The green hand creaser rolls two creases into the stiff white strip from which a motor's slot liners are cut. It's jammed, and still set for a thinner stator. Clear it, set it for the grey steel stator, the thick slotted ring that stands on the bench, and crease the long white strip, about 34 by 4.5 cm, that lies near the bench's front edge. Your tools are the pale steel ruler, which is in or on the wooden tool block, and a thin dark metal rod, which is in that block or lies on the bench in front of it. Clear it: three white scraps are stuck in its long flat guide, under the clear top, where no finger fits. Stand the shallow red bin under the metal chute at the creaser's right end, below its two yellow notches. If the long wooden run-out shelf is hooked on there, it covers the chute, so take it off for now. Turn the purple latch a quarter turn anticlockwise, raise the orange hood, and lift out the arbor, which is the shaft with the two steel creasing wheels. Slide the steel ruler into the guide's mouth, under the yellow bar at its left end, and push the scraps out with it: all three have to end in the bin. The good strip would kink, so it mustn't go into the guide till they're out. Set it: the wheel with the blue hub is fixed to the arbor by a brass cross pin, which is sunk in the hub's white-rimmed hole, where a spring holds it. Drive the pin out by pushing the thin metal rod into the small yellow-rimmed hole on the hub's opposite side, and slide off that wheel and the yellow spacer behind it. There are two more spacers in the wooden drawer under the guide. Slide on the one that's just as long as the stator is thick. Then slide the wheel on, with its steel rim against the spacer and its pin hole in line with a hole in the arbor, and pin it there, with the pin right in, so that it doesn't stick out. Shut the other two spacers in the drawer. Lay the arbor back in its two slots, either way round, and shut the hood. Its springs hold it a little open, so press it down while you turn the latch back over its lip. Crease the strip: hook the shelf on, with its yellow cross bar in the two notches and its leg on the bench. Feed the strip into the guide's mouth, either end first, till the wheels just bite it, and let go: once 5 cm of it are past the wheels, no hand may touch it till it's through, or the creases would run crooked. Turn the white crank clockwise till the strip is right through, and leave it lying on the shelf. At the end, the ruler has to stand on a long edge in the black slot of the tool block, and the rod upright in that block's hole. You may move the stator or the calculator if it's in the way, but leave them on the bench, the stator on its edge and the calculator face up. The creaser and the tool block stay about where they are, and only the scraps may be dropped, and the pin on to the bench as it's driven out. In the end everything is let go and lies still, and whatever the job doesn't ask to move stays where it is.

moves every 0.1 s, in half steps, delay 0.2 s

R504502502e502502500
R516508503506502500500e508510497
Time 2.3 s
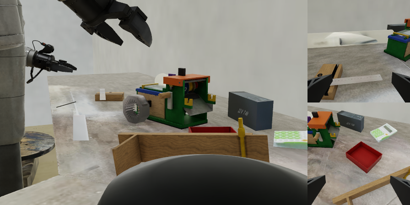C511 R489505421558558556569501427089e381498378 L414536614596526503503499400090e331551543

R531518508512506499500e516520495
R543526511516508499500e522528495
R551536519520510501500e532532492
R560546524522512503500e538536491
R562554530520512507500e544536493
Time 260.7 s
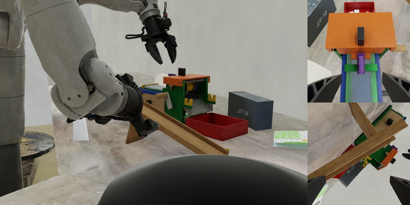C511 R498544452542532585457425550088e440450395 L513524548533586461424500436064e414458586

R502500500498496498500e502498502
R506498496491488491500e509496509
R513498491481476481500e515490519
R519498489470464472500e524486530
R523500486464454466500e533484540
R525502488459442463500e539486549
R527506490455432463500e546490557
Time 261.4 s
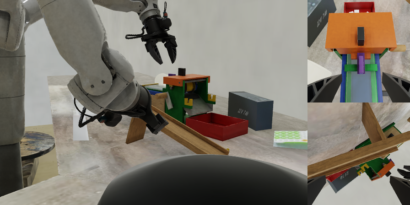C511 R500544451529541586436441550089e444448400 L513524548533586461424500436064e414458586

R530510492453424463500e550494563
R532514494454418465500e555502569
R534518496454414469500e557510572
R538520497456412473500e555518574
R542522501458412477500e553524575
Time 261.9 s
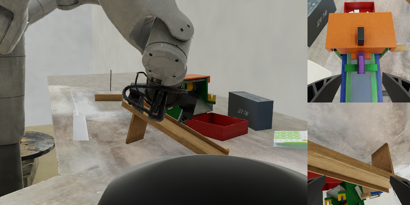C511 R506548448492570571402481507089e456447415 L513524548533586461424500436064e414458586

R546522505463418480500e549530573
R551518511467424484500e543534569
R549516513469432486500e536536562
R547514517475442488500e530534554
R539512519481456491500e523532545
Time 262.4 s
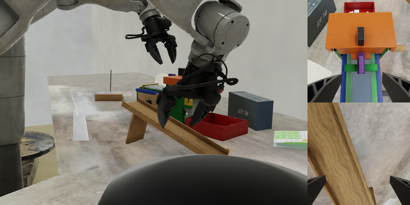C511 R516553447469592525420488442089e468454432 L513524548533586461424500436064e414458586

R531510514486468495500e516526533
R519504511492480497500e509516519
R508502505498492498500e505506508
hold
hold
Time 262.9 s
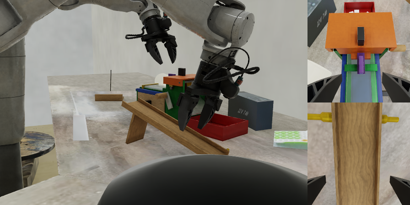C511 R523556450470595502440483422089e473460441 L513524548533586461424500436064e414458586

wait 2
R498510498494500496500
R494522498489502493500
R490526499489500493500
R492518497492500495500
R492518497492500495500e496492498
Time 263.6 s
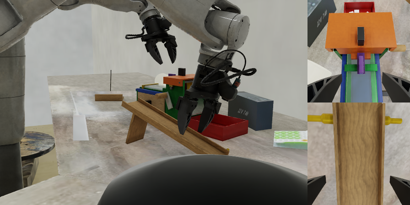C511 R523559450473596499440482422089e472459443 L513524548533586461424500436064e414458586

R492522497489500493500e496492500
R488526505491500493500
R492518503492500495500
R496506498496500498467
R500500498498500500467
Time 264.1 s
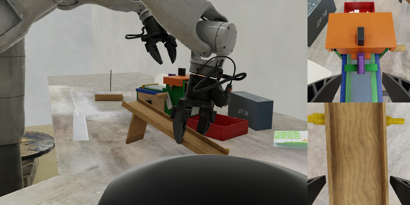C511 R521565450479597491438480424089e471457446 L513524548533586461424500436064e414458586

R500500498500500500480
R500500500500500500487
R500500500500500500486
R500500500500500500487
R500480500
R500460500
R504432500493500488490
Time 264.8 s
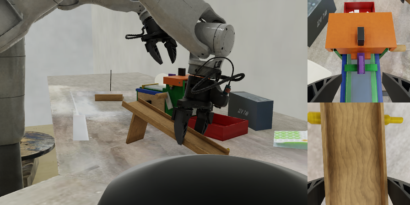C511 R521565450479597489438479424070e470455447 L513524548533586461424500436064e414458586

R502418498485500481490
R502410500482500477490
R500412498480500477490
R500446498489500487490
R500480500
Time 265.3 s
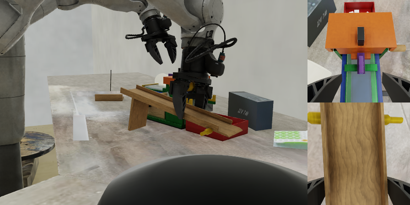C511 R522547449492598480435479427070e462444449 L513524548533586461424500436064e414458586

hold
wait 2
R502496504514508497490
R505492508528514492490
R507488508533518490490
R507488510533520490490
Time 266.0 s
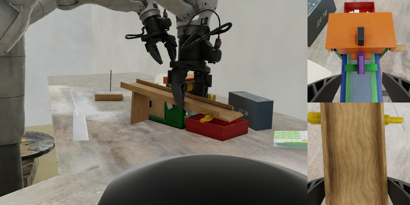C511 R522542450497599483432486428070e457439448 L513524548533586461424500436064e414458586

R507490510533520490490
R507490508533520490490
R505490508534520492490
R507488510534518492490
R507488510535518490490
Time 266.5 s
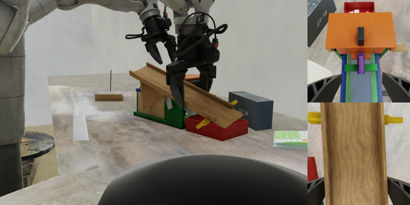C511 R524540453506599514420513441070e453436434 L513524548533586461424500436064e414458586

R507488510535520490490
R505490510534520492490
R505490510533518490490
R505490510533518490490
R505490510536520492490
